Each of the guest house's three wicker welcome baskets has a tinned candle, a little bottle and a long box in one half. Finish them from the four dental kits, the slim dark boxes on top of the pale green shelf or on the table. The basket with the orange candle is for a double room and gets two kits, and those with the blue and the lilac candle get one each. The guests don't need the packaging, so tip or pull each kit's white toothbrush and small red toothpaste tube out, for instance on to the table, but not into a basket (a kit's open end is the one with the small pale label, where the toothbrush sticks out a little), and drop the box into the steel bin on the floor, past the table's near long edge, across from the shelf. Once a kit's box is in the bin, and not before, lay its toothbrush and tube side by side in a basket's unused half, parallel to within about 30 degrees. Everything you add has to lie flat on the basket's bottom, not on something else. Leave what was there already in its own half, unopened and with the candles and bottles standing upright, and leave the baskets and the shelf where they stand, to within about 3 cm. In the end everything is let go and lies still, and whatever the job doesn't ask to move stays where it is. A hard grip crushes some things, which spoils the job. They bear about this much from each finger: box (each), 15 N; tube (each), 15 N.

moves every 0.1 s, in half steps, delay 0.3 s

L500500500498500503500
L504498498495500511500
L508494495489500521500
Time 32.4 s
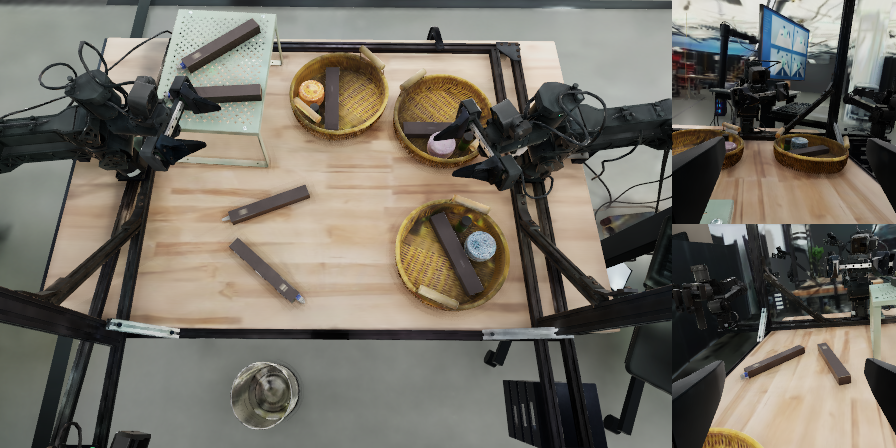C571 R551663340405499469470516594081 L445656351598485483482491402081

L510490495485500531500
L516492494481500540500
L520494491482498548500
L523496486484496551500
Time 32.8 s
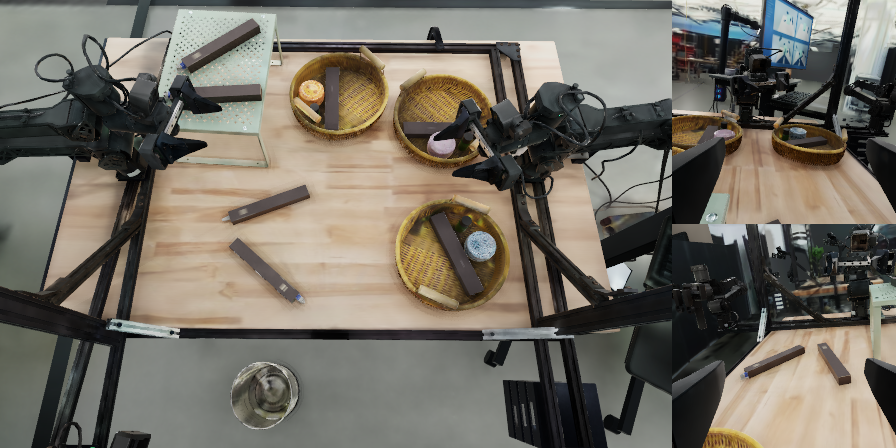C571 R551663340405499469470516594081 L447655350599501484484481403081

L526500486486494555500
L527502484489492555500
L528504482493492555500
L526508481497492553500
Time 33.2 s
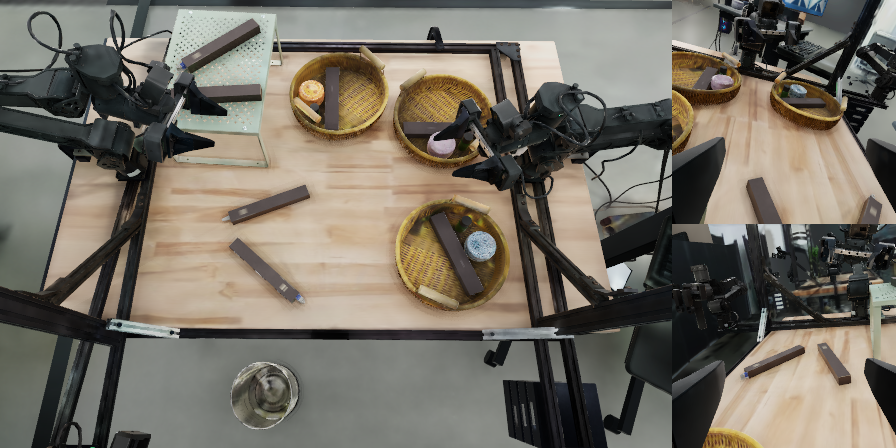C571 R551663340405499469470516594081 L451655348594530485495468405081

L523510482500490548500
L521510482503490540500
L517508485506492532500
L513508487505494525500
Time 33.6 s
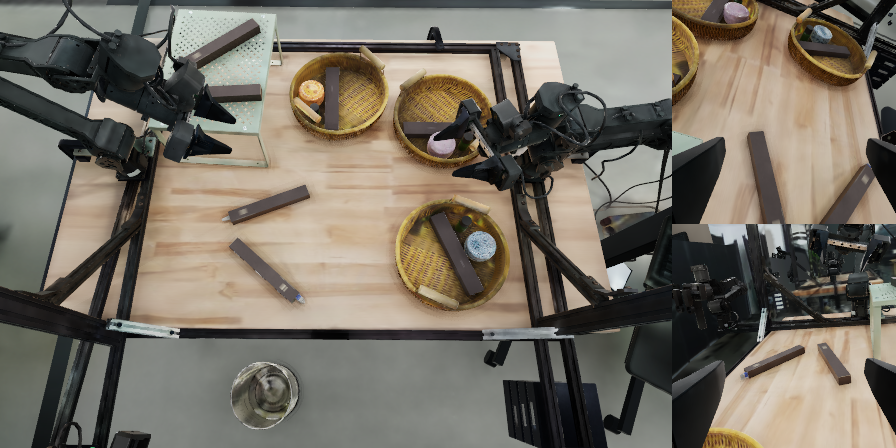C571 R551663340405499469470516594081 L456657344577563489513468406081

L508506491503496514500
L504502498501498506500
hold
hold
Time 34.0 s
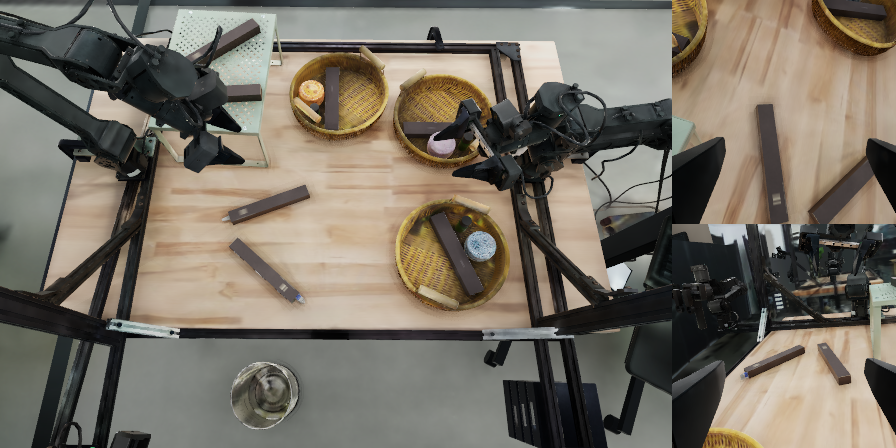C571 R551663340405499469470516594081 L458659341565576494522474406081

hold
hold
L505514496501498506500
L513550487505496518500
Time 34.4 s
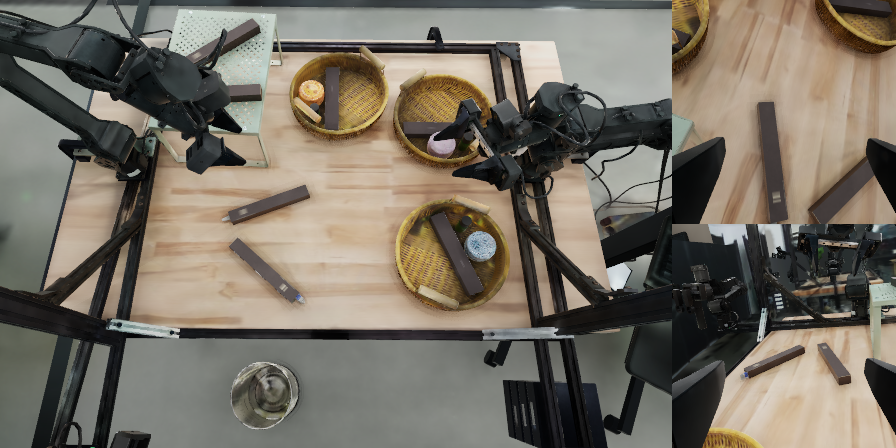C571 R551663340405499469470516594081 L458659342565576495523474406081

L520596480511492531500
L516630475517488540500
L506636475522488540500
L497618482522490533500
L494578491515494521500
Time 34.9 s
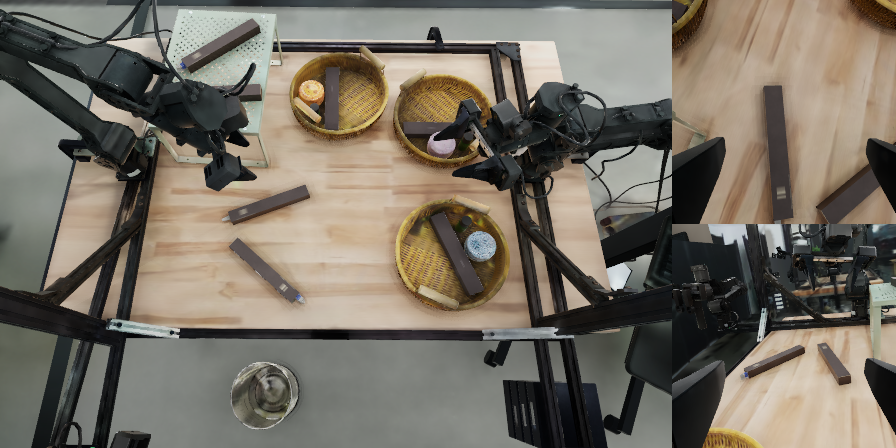C571 R551663340405499469470516594081 L461675338549587503531486406081

L495532497506498509500
L498506499
hold
hold
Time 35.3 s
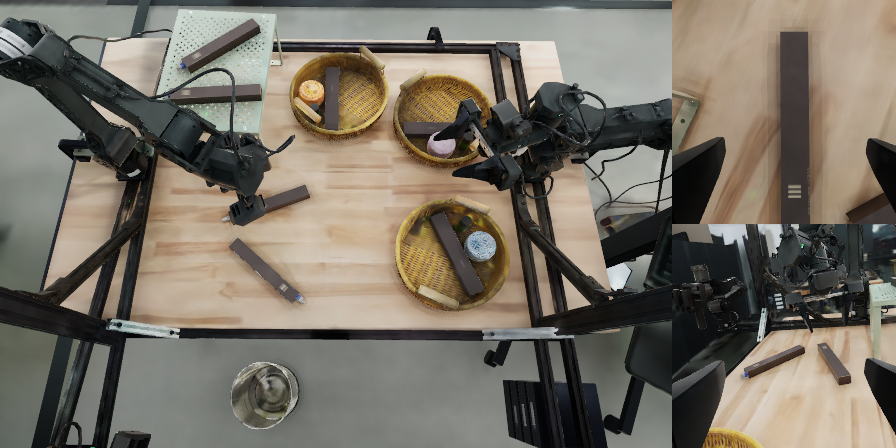C571 R551663340405499469470516594081 L461692335534593515536501407081

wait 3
L504512500500500500495
L506524502500500500495
L504520500500498500491
L503520499502500501491
L507524500500500500491
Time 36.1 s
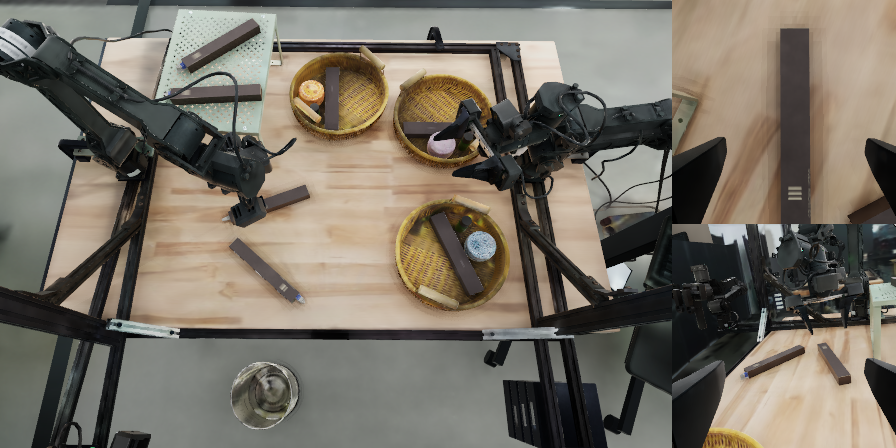C571 R551663340405499469470516594081 L461694335535593515536501407077

L507530500500500500491
L504520500500498500491
L503518499500500500491
L506524499500500500491
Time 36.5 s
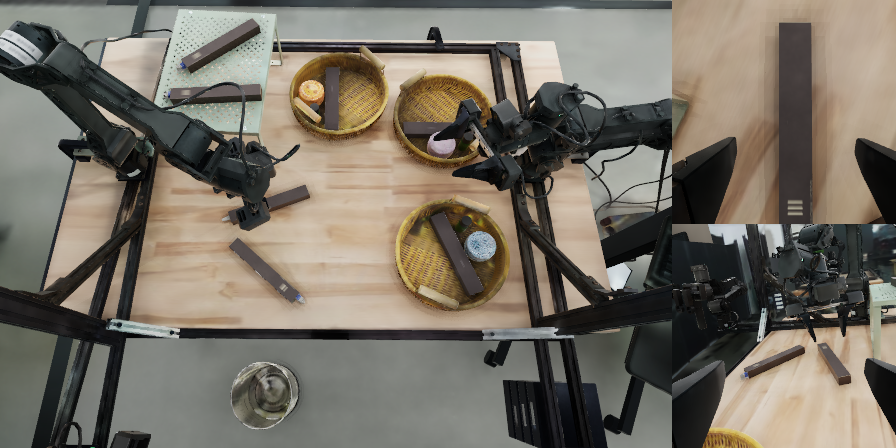C571 R551663340405499469470516594081 L462698335535593515536502407065

L507530500500500500491
L507530500500498500491
L503530499500500500492
L501522498500500500495
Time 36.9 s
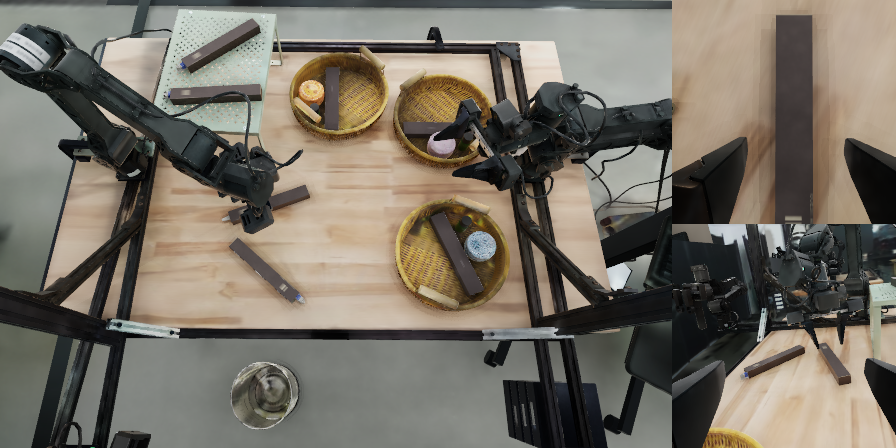C571 R551663340405499469470516594081 L463703335535593515537502407052

L501524498
L500526500
L500520500
L500514500
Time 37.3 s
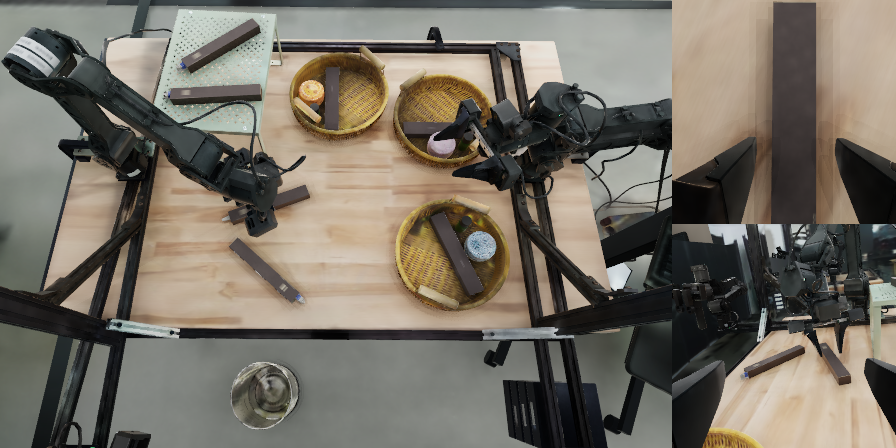C571 R551663340405499469470516594081 L464708335535593516537502407045

L500516500
L499512502500500500495
L499506502500500500495
L500502500500500500491
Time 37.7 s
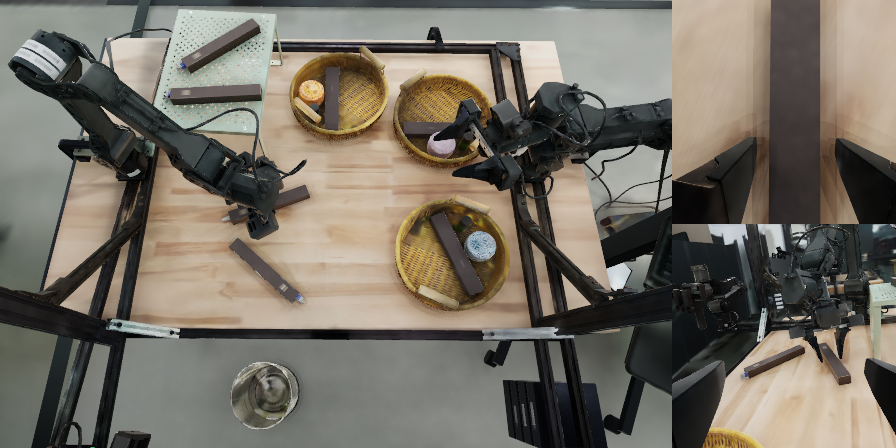C571 R551663340405499469470516594081 L464712335535593516537502407045

L498500499499500502491
L500500500500500500491
L500500500500500500491
L501500498500500500491
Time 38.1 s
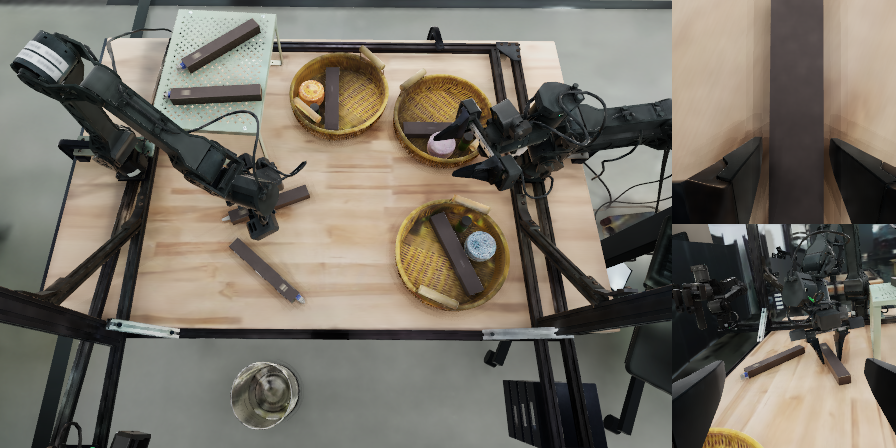C571 R551663340405499469470516594081 L464712336534593516537502407035

L498500499500500500494
hold
hold
hold
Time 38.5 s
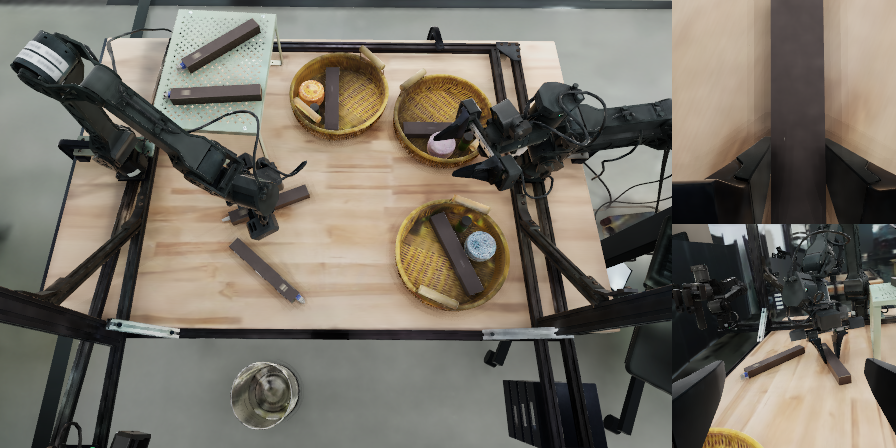C571 R551663340405499469470516594081 L464712336534593516537502407027

L500488500502500501506
L501476498
L503480499
L500482500
L500474500
L503466499
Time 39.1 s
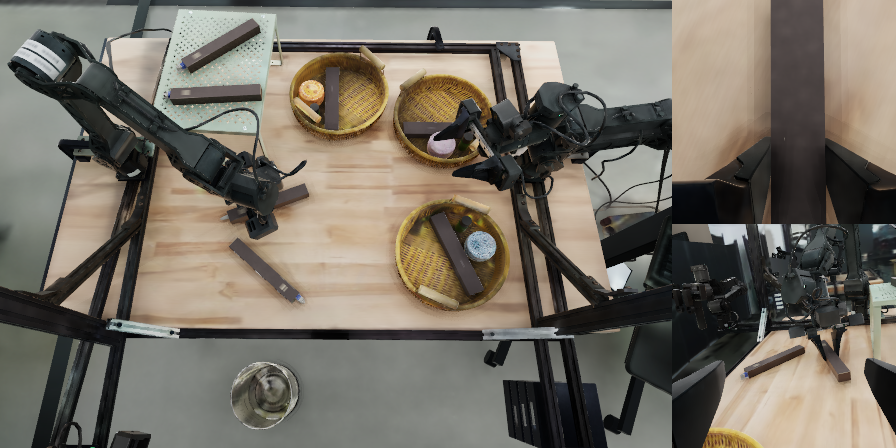C571 R551663340405499469470516594081 L464710335534593516537503407027

L503468499
L503474499
L500486500
L500494500
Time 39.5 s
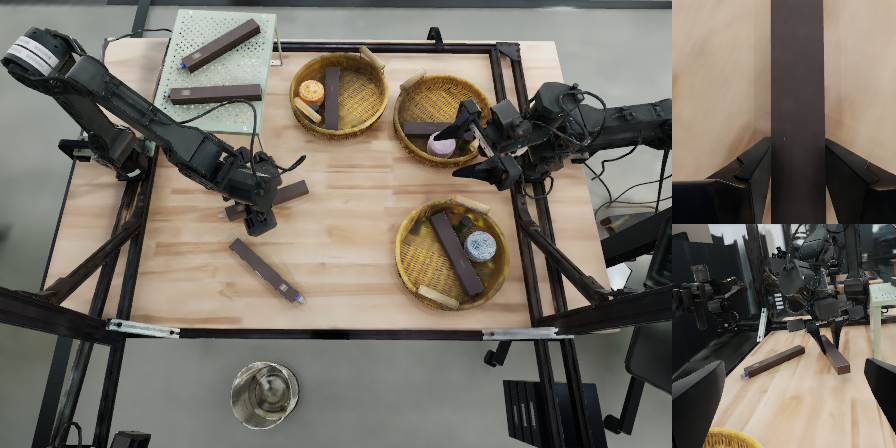C571 R551663340405499469470516594081 L464704335534593516537503407027

hold
hold
hold
L502500497
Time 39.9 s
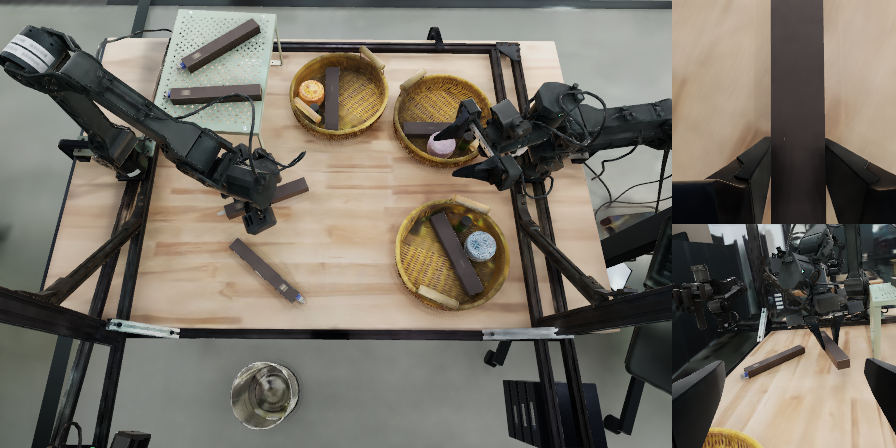C571 R551663340405499469470516594081 L464702335534593516537502407027

L505500496499506502500
L510498492498512503500
L515500488498518506500
L520500484497524508500
L523500482497530508500
L528500478497536508500
L532498475497540508500
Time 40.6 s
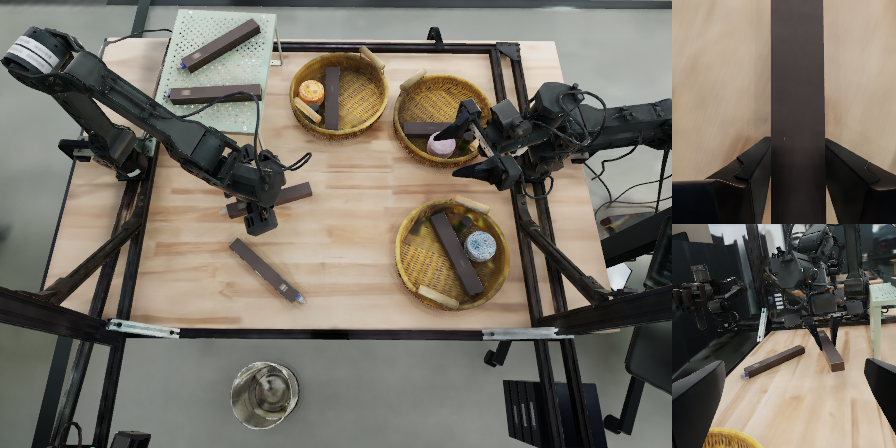C571 R551663340405499469470516594081 L467702333532594511526502404027

L535496475496542507500
L537498476494546506500
L538498474492550505500
L541498474493552503500
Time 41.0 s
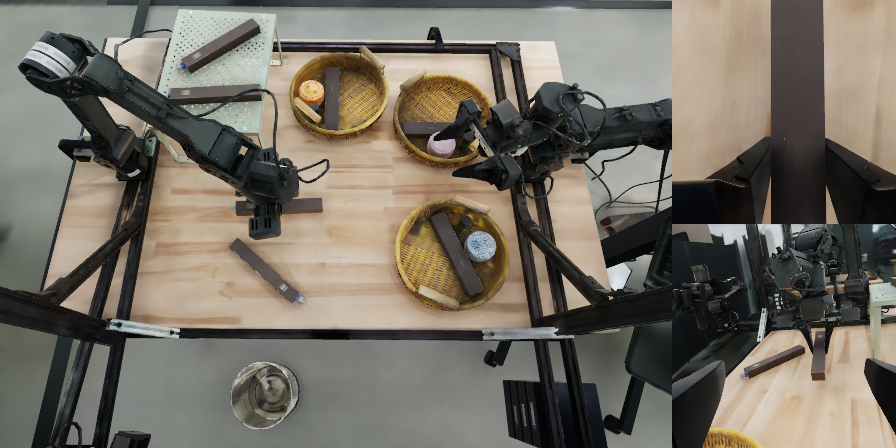C571 R551663340405499469470516594081 L473702329528596501500501400027

L542498475493552500500
L542496475489552498500
L543496477489552495500
L542496479490552494500
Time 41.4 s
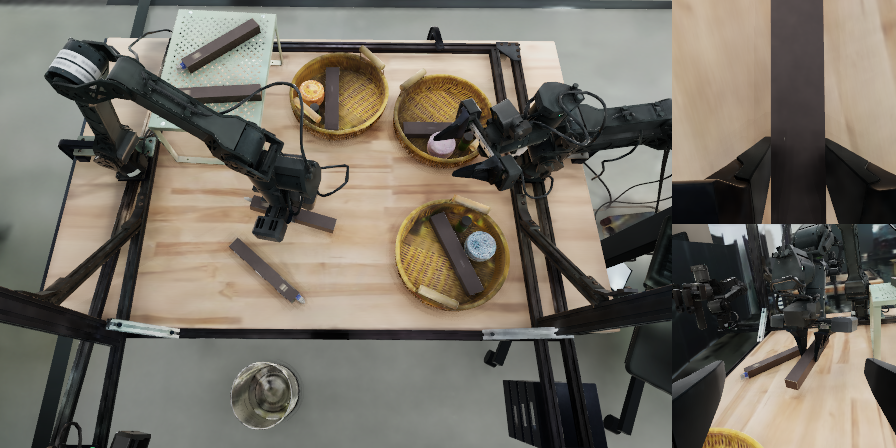C571 R551663340405499469470516594081 L481702324524596487466495406027

L541496481489550491500
L539496484489548488500
L537496486490546486500
L535496489490542486500
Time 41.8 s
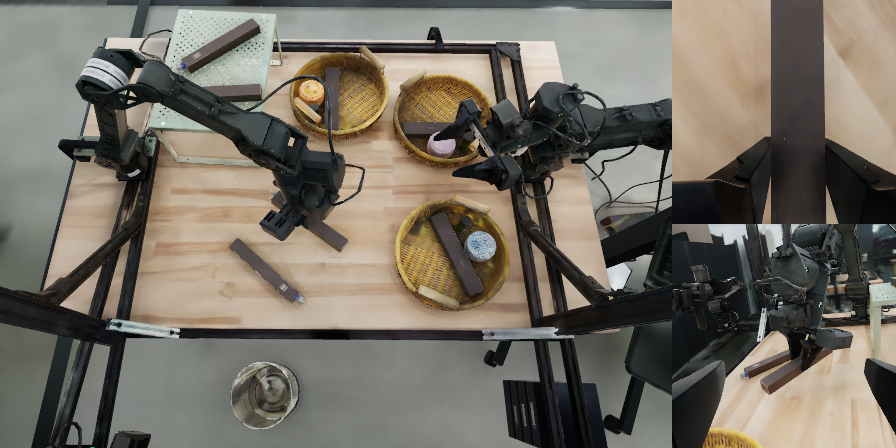C571 R551663340405499469470516594081 L489702320519594471435490425027

L533494490490538486500
L529496492490534486500
L528496494491530485500
L522498495491526487500
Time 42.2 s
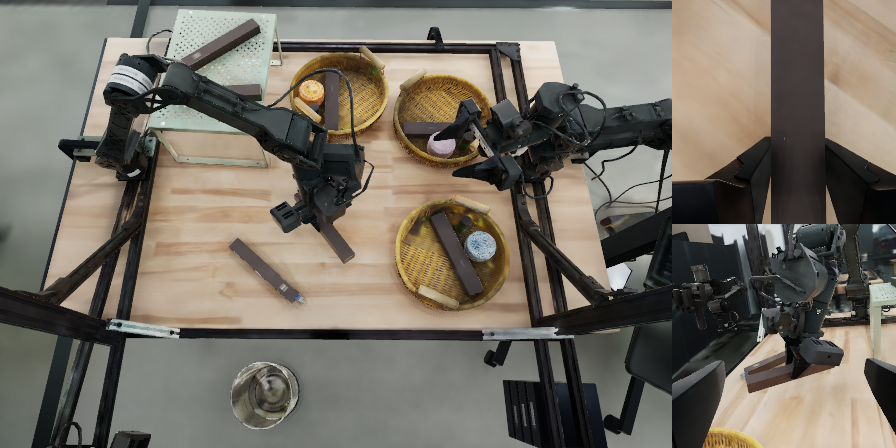C571 R551663340405499469470516594081 L496701318517589458415492448027

L517496496495520490500
L511498498495514492500
L507498500496508495500
L504498498
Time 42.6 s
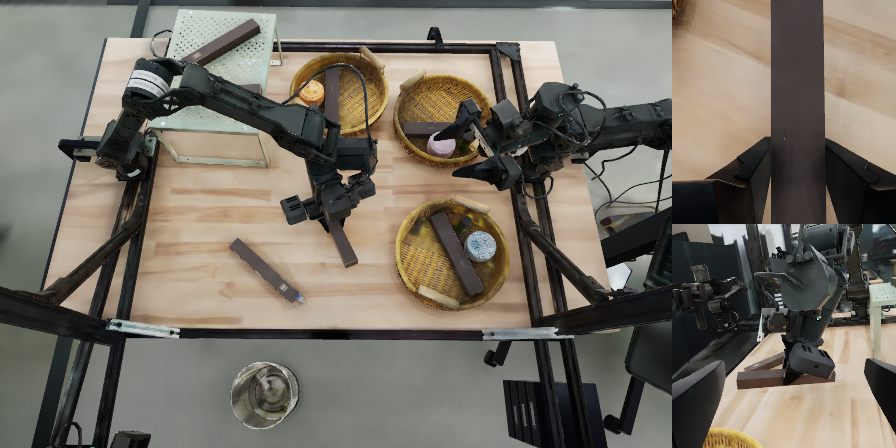C571 R551663340405499469470516594081 L501700317516585450406497466027

hold
hold
hold
hold
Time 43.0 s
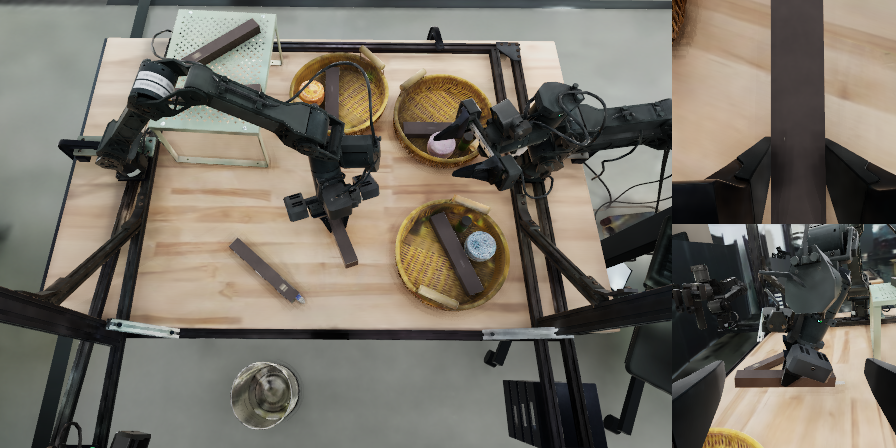C571 R551663340405499469470516594081 L502700317516584448405498468027

hold
L498498503492500497500
L495494508485502493500
L494492517475500491500
L493486522467500488500
L495492516477500492500
L495488516478500493500
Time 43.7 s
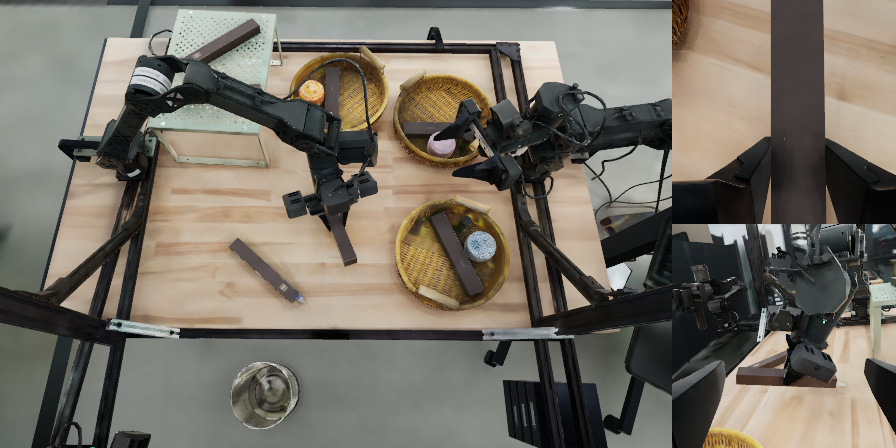C571 R551663340405499469470516594081 L501700318518578440405498468027

L495482516474500493500
L495484516477500492500
L495484516478500493500
L491482513475500491500
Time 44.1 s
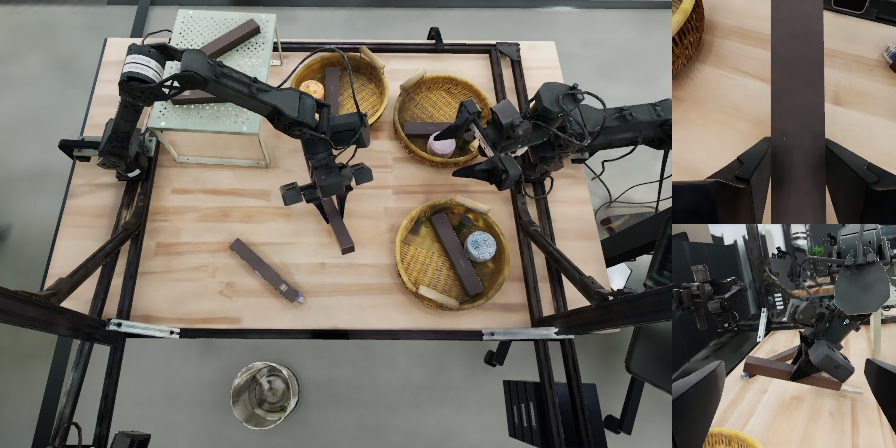C571 R551663340405499469470516594081 L500697322524563426405498468027

L497482505481500493500
L503488492490500496500
L506492480499500502500
L509492475503500502500
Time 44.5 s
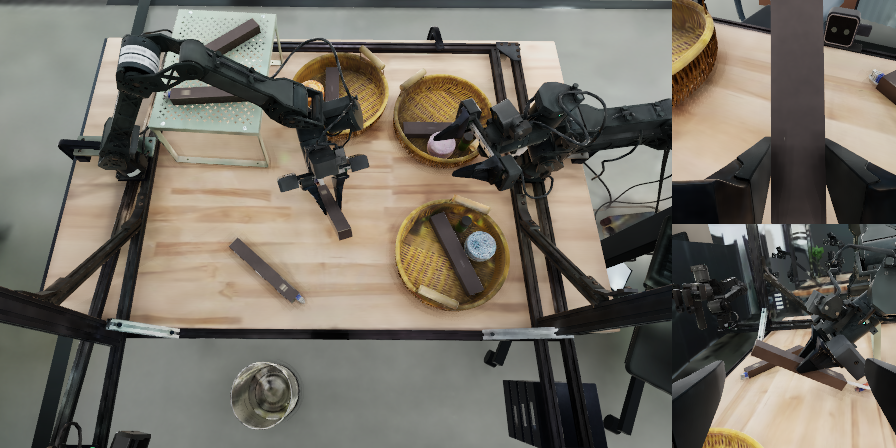C571 R551663340405499469470516594081 L500693324527551418405499468027

L506494483
L506496483504500500500
L508494479506500502500
L506496483
